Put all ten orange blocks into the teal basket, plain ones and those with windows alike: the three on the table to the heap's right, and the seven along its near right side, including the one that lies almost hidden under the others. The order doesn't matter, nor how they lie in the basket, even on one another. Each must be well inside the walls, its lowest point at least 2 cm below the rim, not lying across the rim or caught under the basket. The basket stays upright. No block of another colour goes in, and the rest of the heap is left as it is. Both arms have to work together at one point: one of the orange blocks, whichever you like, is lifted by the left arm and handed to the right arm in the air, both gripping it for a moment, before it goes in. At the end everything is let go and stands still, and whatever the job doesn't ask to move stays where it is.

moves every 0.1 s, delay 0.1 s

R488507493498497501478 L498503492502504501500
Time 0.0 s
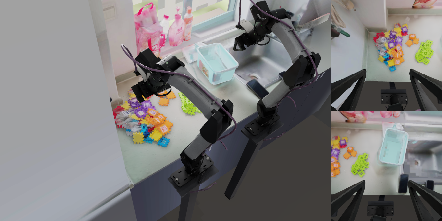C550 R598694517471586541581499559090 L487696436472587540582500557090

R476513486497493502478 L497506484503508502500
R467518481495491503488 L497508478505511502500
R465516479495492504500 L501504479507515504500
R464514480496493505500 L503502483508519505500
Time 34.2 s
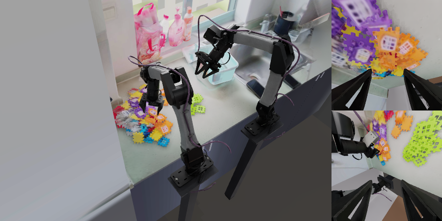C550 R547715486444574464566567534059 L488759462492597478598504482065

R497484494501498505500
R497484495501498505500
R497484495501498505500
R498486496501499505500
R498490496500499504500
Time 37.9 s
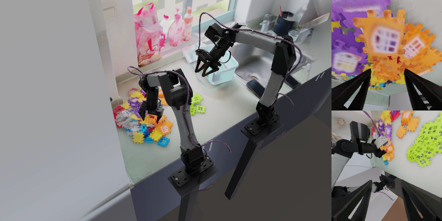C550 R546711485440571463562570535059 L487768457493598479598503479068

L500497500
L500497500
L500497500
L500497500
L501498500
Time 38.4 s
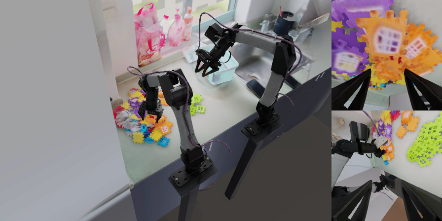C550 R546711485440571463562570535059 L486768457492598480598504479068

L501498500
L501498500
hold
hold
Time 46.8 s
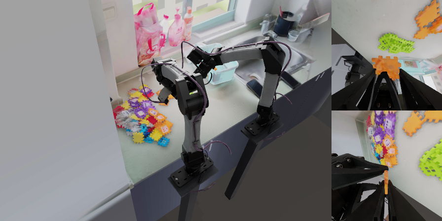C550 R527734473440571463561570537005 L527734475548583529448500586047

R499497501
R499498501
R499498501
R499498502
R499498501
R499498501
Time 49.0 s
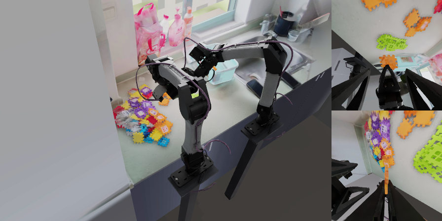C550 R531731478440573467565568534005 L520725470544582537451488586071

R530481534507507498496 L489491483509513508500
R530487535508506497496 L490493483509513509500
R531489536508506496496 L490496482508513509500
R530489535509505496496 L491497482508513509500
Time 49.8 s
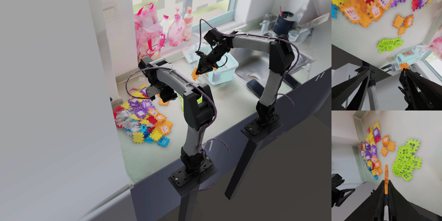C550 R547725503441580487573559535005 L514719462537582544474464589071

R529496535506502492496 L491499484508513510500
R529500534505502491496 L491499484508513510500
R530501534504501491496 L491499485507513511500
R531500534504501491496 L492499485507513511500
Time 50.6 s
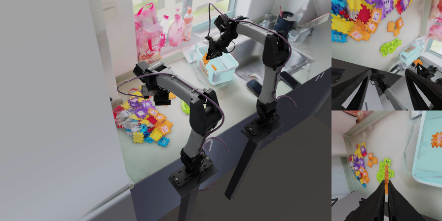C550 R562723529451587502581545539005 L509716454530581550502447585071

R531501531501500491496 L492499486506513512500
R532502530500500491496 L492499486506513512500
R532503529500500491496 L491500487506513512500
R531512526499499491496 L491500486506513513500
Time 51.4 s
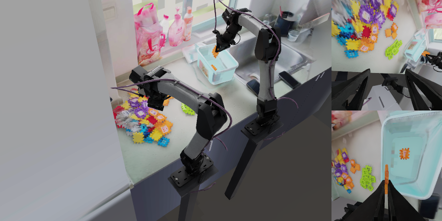C550 R578729551463593506585531542005 L504713447521581555532441574071

R508543504500498497496 L491499487505512514500
R505549502 L491499487504512514500
R504550503 L491499487504513514500
R503549504 L491499488504513514500
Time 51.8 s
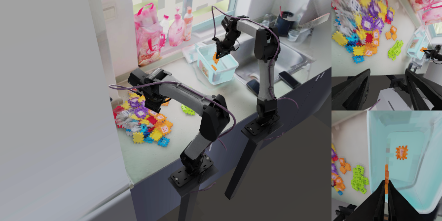C550 R580742551466594504585529545005 L501712443516581557546443568071

R502547505 L490499487504513514500
R502547506 L491498488504513515500
R502547505 L491498487503512515500
R502533504 L490497486503514517500
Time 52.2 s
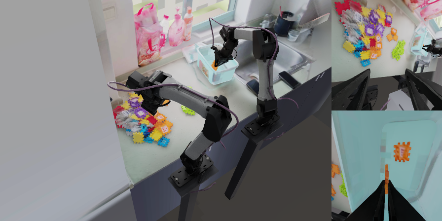C550 R580757552467594504585528545005 L498710439511581558560448561071

R502518503 L488497483503515519500
R502506504 L486496481502516521500
R503503501 L485495480502516522500
R504503497498502500496 L485494479501516523500
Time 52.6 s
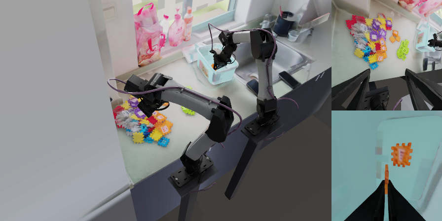C550 R580762553466594506585528546005 L495709434504580559574458552071

R504503496497502499496 L484493479501516524500
R502501496498502500496 L483491479500516524500
R501501496 L484491480499515523500
R501501497 L486491484499513519500
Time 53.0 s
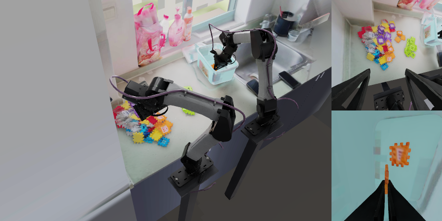C550 R581763553466594506585528545005 L490707427494580559586474543071

L488491487498511516500
L489492489498509514500
R499498500 L490493490499507512500
R499498501 L491494491499505510500
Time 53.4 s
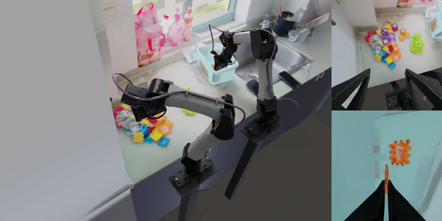C550 R581764553466594505585528544005 L487705423488580559592488536071

R499498501 L491493492499505509500
R499498501 L492493492499505508500
R499498501 L491493492499504508500
R499498501 L492495493500503507500
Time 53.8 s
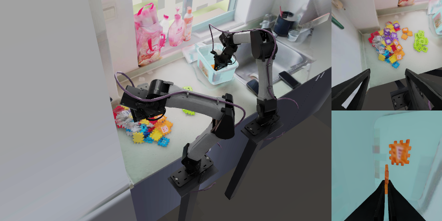C550 R581764553466594505586528543005 L485704420484580558594495534071

R499498501 L494496496500503505500
R499498501 L495497498500502504500
R499498501 L496496500500502503500
R499498501 L496497500501502503500
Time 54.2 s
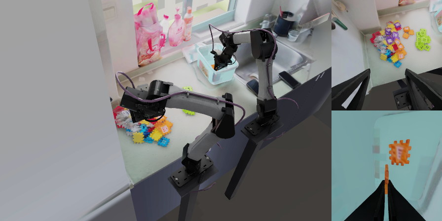C550 R581764553466594505586528543005 L485704419483580557595498532071

R499498501 L496496500501502503500
R499498501 L497497500
R499498501 L497497500
R499498501 L498499501
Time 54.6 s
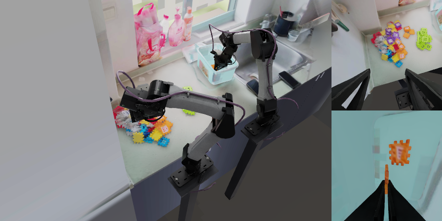C550 R581764553466594505586528543005 L484703418481580557595500531071

R499498501 L499500502
R499498501 L499500502
R499498501 L499500502
R499498501
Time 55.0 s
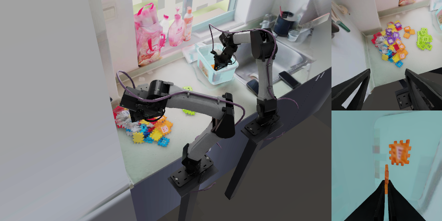C550 R581764553466594505586528543005 L484703418481580558595500531071

hold
hold
hold
R500499500500500500540
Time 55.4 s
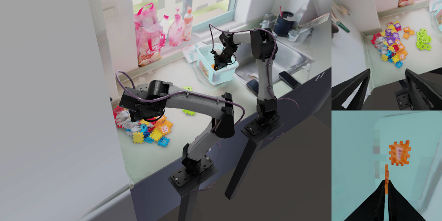C550 R581763553466594506586528543005 L484703419482579558595500530071

R500499500500500500540
R500499500500500500540
R500500499500500500525
R500500499500500500518
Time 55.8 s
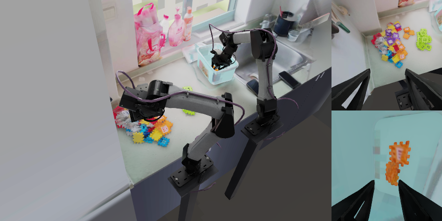C550 R581763553466594506585528544055 L484703419481579558595500530071

R500500499500500500506
hold
hold
hold
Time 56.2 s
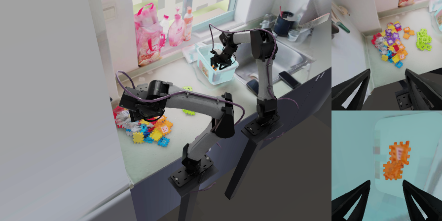C550 R581763553466594506585528544067 L484703419481579558595500530071

R500479499
R500457499
R499437499
R498428499
R492435486498497499500
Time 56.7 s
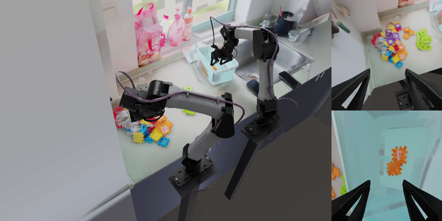C550 R580750555465593508585528544067 L484703419481579558595500530071

R485446473495494498500
R478468462493491497500
R471483457494489497500
R471492459496490497500
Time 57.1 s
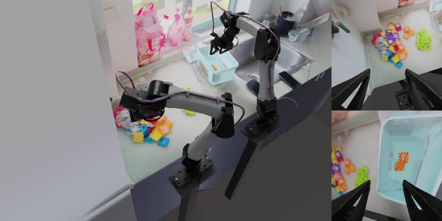C550 R575732551464593508582528549067 L484703419481579558595500530071

R471497463498490498500
R471502465499490498500
R471505467500490498500
R470507468501490498500
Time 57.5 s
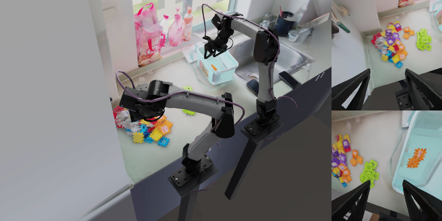C550 R565730539464593501576528559067 L484703419481579558595500530071

R469507470502490498500
R470507474503491499500
R470509475504491499500
R470511475504491499500
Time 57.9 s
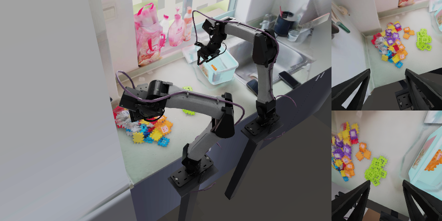C550 R555731527464593497568528568067 L484703419481579558595500530071

R471511476504491499500
R470513476505491499500
R470515477505491499500
R471517477505492499500
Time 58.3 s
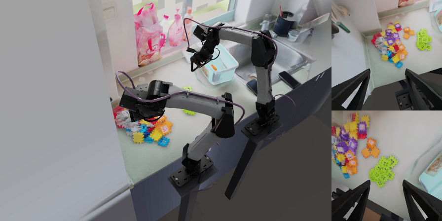C550 R545733518464593494559527576067 L484703419481579558595500530071

R469518478505492500500
R469521478505492500500
R470523478504492500500
R469526478504492499500
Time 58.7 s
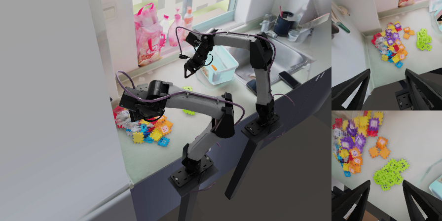C550 R535735508463593493550526583067 L484703419481579558595500530071

R468529477503493498500
R469532478503493498500
R468532477503493498500
R467530478504493499500
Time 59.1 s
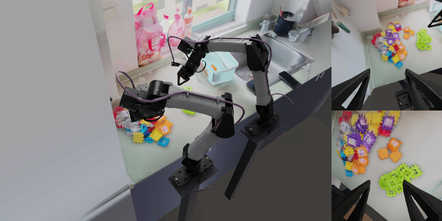C550 R526739499462592491540525588067 L484703419481579558595500530071

R467529479504494499500
R465527479504494499500
R463524479504494500500
R463523480504494501500
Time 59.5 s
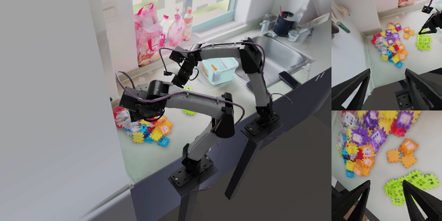C550 R517745490463592489532524592067 L484703419481579558595500530071

R464524478504494501500
R465526478504494500500
R467525480504495500500
R475522487503497500500
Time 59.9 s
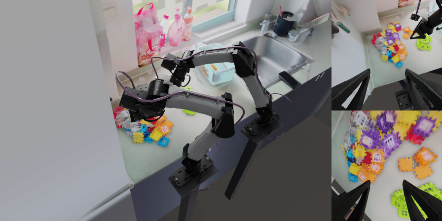C550 R507749481462592487524523594067 L484703419481579558595500530071

R480523491503498500500
R483523494503499499500
R482524495503499499500
R484524493503499499500
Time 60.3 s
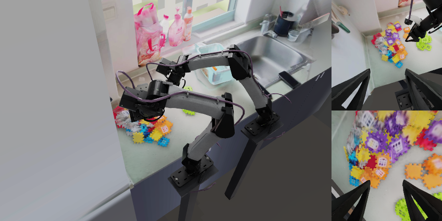C550 R502752477462591486520523595067 L484703419481579558595500530071

R487522494503499499500
R488520496
R488519497503499499500
R488520497
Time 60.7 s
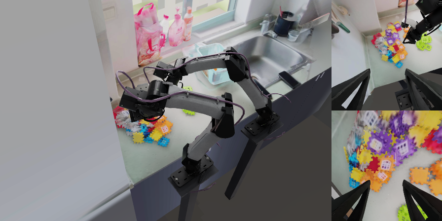C550 R499755474462591486518523596067 L484703419481579558595500530071

R489521497
R491521497
R493519499
R494516500
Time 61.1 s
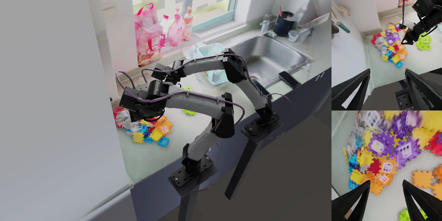C550 R497756473462591485517522596067 L484703419481579558595500530071

R494515501
R495515501
R495516501
R497515501
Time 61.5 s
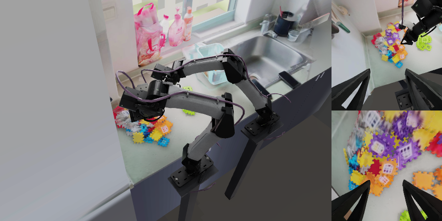C550 R496757473462591486517522596067 L484703419481579558595500530071

R498509501
R498502501
R498497501
R499497500
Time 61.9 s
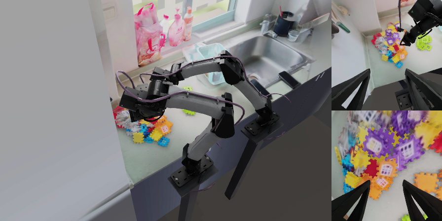C550 R496761473463592487518520596067 L484703419481579558595500530071

R500498500
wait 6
R498506499499498499500
R497512498498498497500
R496517498498498496500
R500523497497497494500
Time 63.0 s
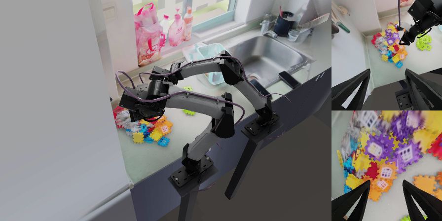C550 R494760473462592488518520596067 L484703419481579558595500530071

R504524495496497493500
R504520495496497494500
R503516495496497495500
R503515495497496495500
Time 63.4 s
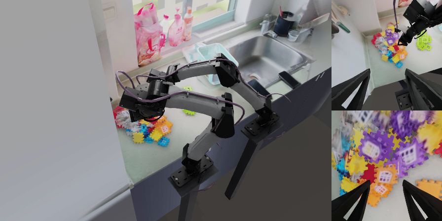C550 R493765473465593487518521596067 L484703419481579558595500530071

R503516495497496495500
R504516495497497495500
R506514494497497495500
R506511494497497496500
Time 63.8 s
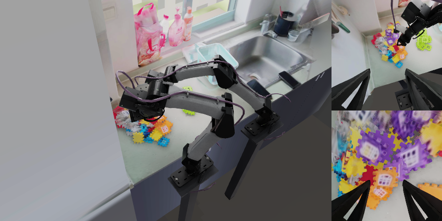C550 R492767473467593486517521596067 L484703419481579558595500530071

R506509494497497497500
R505508495497498497500
R505509495497498497500
R505508496498498498500
